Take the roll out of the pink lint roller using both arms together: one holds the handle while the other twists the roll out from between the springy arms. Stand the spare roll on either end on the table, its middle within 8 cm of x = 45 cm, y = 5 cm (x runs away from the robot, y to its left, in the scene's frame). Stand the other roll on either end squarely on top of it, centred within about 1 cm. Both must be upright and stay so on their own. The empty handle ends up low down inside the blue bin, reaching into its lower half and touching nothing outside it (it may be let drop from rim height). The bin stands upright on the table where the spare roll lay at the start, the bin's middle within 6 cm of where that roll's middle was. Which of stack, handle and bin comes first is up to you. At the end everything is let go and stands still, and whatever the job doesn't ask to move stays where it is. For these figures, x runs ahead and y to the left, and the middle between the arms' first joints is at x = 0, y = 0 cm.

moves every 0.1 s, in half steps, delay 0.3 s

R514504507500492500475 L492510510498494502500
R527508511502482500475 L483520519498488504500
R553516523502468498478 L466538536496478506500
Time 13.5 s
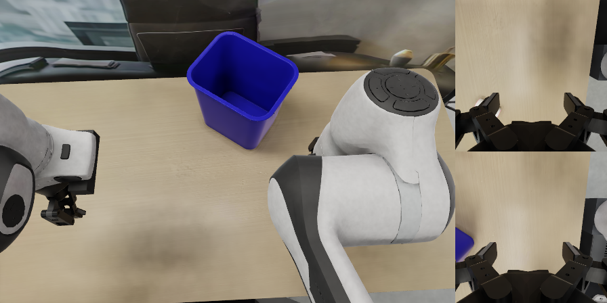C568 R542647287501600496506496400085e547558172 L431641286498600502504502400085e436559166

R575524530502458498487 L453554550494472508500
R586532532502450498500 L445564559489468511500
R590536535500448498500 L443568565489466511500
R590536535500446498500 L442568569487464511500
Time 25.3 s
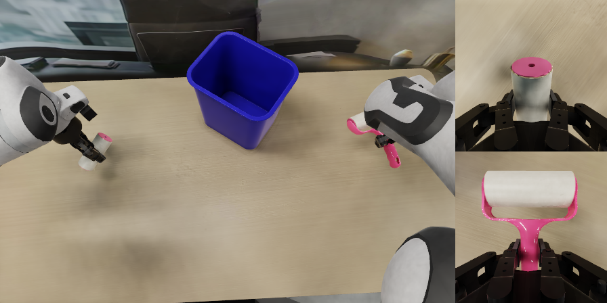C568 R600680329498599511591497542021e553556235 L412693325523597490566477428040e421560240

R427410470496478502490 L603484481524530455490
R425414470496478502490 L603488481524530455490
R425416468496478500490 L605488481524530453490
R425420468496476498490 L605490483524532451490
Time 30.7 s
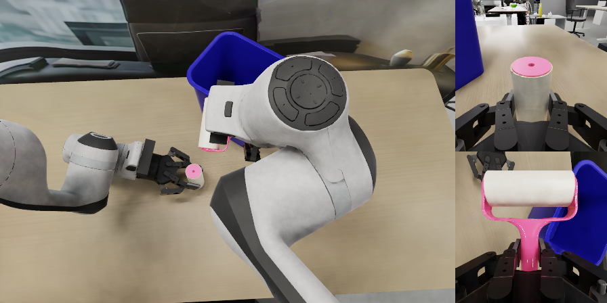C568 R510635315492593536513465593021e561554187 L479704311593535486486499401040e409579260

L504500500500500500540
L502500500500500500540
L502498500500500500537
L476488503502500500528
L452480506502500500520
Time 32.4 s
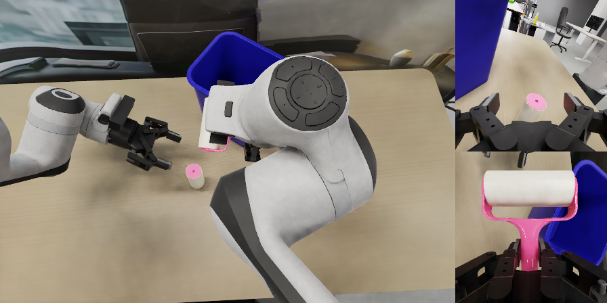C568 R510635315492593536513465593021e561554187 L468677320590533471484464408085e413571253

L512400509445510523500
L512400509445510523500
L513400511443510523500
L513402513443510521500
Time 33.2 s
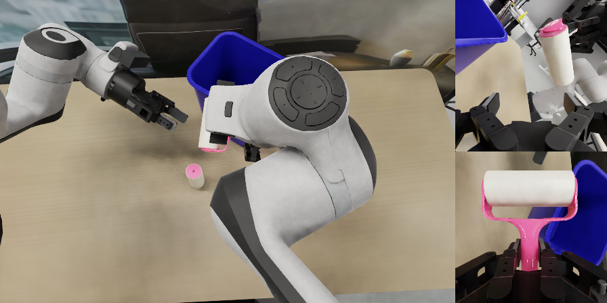C568 R510635315492593536513465593021e561554187 L475646324583525450488420441085e418571255

L545462482469504510500
L545478472478504507500
L542488470486502505500
L536494466490500503500
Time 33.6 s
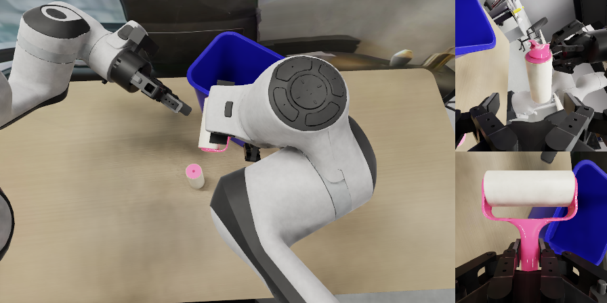C568 R510635315492593536513465593021e561554187 L479636325580519443493409459085e420572257

L530496465492500504500
L526498467494498506500
L524498469496498508500
L523496471498496508500
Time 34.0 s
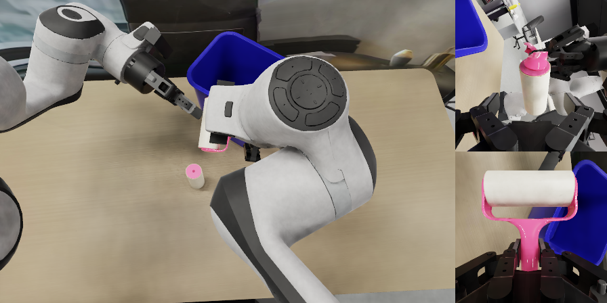C568 R510635315492593536513465593021e561554187 L486635323579516440492407464085e422572257

L523496471500496508500
L523498471500496508500
L523500471500496508500
L523500471500496508500
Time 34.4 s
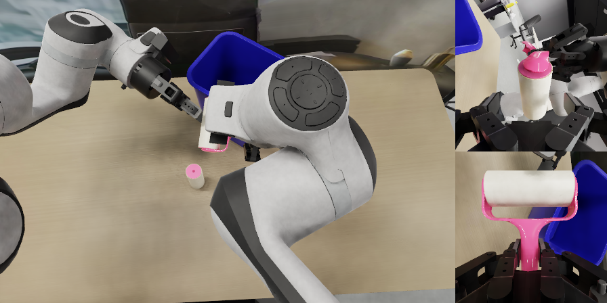C568 R510635315492593536513465593021e561554187 L488636320578514439491406466085e422572257

L519500477500496508500
L513498481500496508500
L509498484502496508500
L507498486502496508500
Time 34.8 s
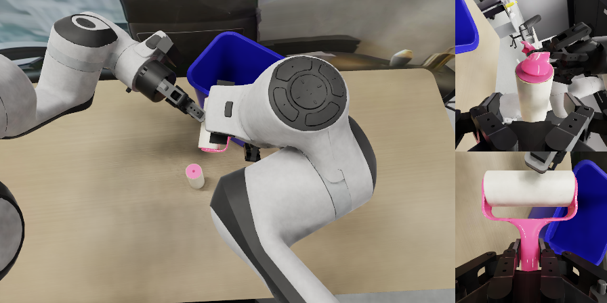C568 R510635315492593536513465593021e561554187 L491636318578514439491406467085e423570256

L505498486502496508500
L505498484502496506500
L505498484500496506500
L505498484500496506500
L505498486502496506500
L505498486502496508500
L505498486502496508500
L505498486502496506500
L505498486502496506500
L505498486500496506500
L505498486502496506500
L505498486502496506500
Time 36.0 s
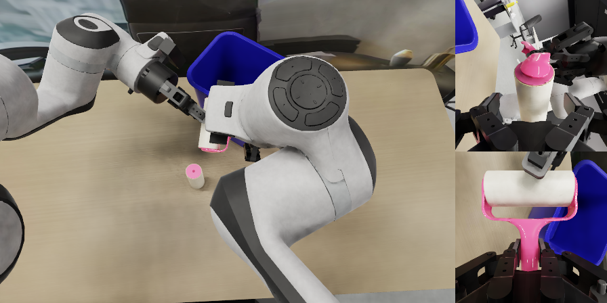C568 R510635315492593536513465593021e561554187 L492636318578514439491406467085e424570255

L505498486502496506500
L505498486502496506500
L505498486502496506500
L503496486500496506500
L500496490
L498496494
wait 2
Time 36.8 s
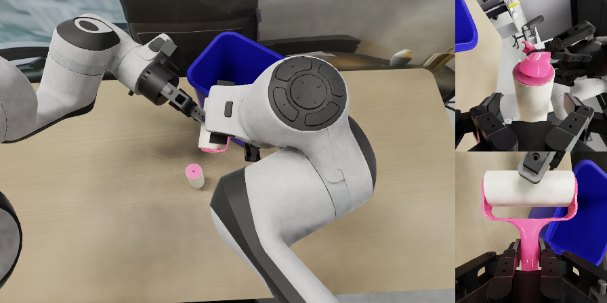C568 R510635315492593536513465593021e561554187 L493636317579516440493406466085e424568254

hold
hold
hold
hold
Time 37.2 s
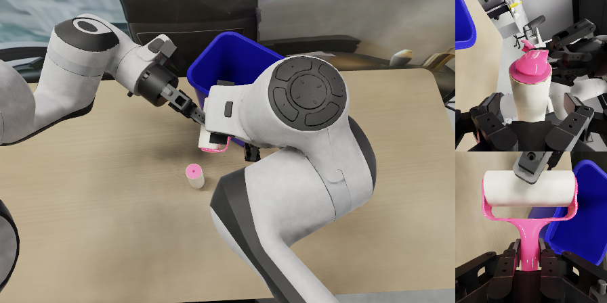C568 R510635315492593536513465593021e561554187 L493636316579517441494406465085e425567252

hold
hold
hold
L504502500500502500460
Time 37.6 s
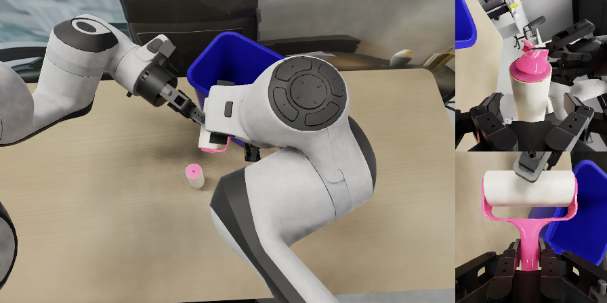C568 R510635315492593536513465593021e561554187 L492636316579517441495406466085e424567252

L508502500500502500460
L508504500500502500460
L506504500500500500460
L504504500500500500460
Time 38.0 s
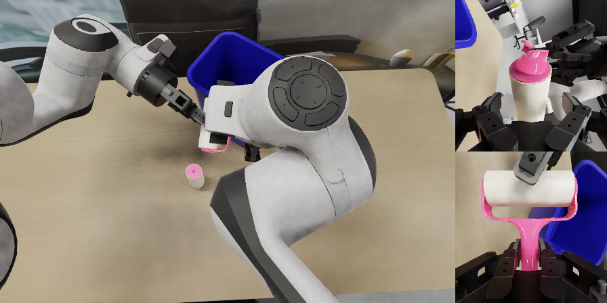C568 R510635315492593536513465593021e561554187 L492635316579517441495406466076e424567252

L502504500500500500460
R500496508 L500506494500500500460
R501494516 L499508484500502500460
R503490524 L497510476500502500460
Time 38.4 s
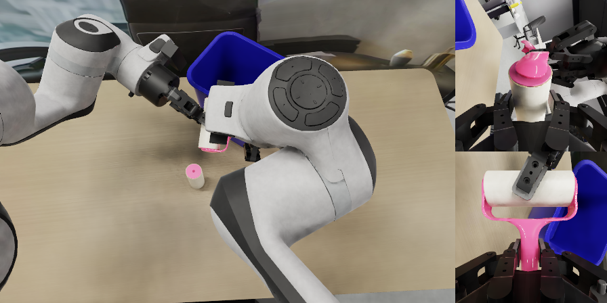C568 R510635315492593536513465593021e561554187 L493636316579517441495406466043e424567252

R504486534 L496512466500502500460
R506480540 L494514456
R506476544 L493514448
R506474544 L491514441502508500490
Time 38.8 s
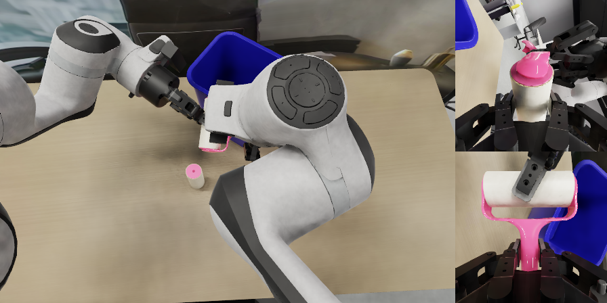C568 R510636316492593535512466593021e561554188 L493636316580517442496406467040e424567252

R508472546 L491514437502510500490
R510470549 L487516433502512500490
R511466551502506504490 L485516431502512500490
R511464553504506504490 L484518429500514500490
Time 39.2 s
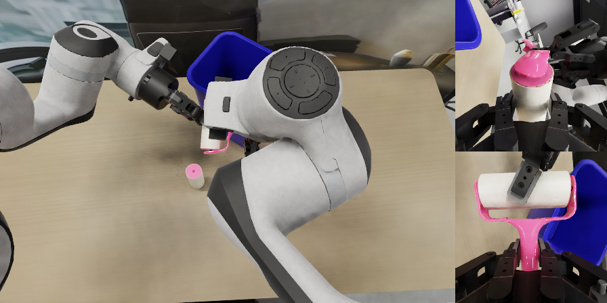C568 R510636318493594534511466594021e560553190 L494637316582517445497406467040e424566251

R511464553504506504490 L484518429500514500490
R508464550506506506490 L487516431500514500490
R508464548506508506490 L489516431500516498490
R508462548506508508490 L489514433500516498490
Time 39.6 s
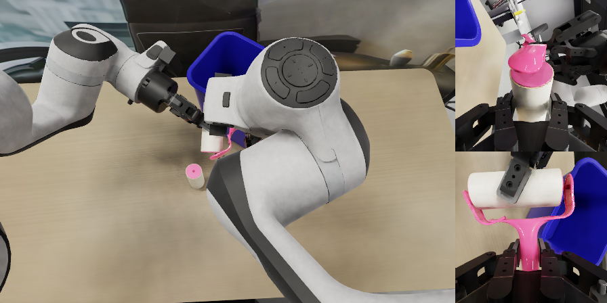C568 R510636319494594533509468594021e559553191 L493637315582517446497406466040e425565249

R508462548508508508490 L489514433500516500490
R508462548508508508490 L489514433500516500490
R508462548508508508490 L489514433498516500490
R508462548508508508490 L489514433498516500490
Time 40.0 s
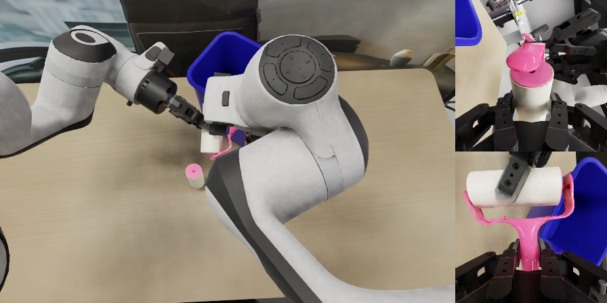C568 R510637319495595532509468594021e559553192 L493638315583517447497406465040e425565249

R506462548508508508490 L487514433498516500490
R514462545508508508490 L481514437508516498490
R522462539508510508490 L475512441516516497490
R539462530508510508490 L465512448532516496490
R553462523508510508490 L452514454542516496490
R554468543500518508490 L442514461550514498490
R551474563494526506490 L434518467554514499490
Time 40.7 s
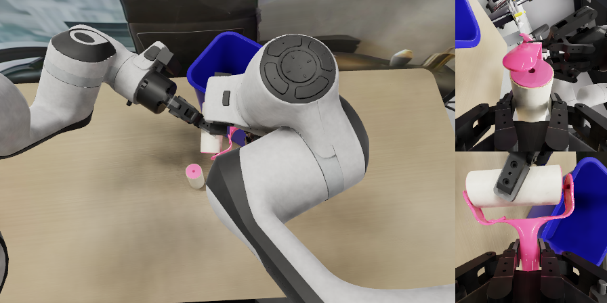C568 R510637319494595532509468594021e559553192 L493637315583518447496408461040e425564248

R532482586486532505490 L437528471556512501490
R503500596478534503490 L451528484556508497490
R484516573476526503490 L469522488544506498490
R474526577474526501490 L477534487544506498490
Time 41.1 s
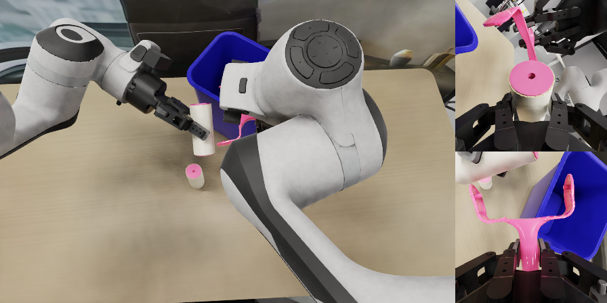C568 R517634324495594533516468593021e558552194 L488637313582528450491419441040e426561243

R472526579472530503490 L481550487546504498490
R477518563476526503490 L483546487538504498490
R476514571476526503490 L483552485540504496490
R476516575474528503490 L483554487546504494490
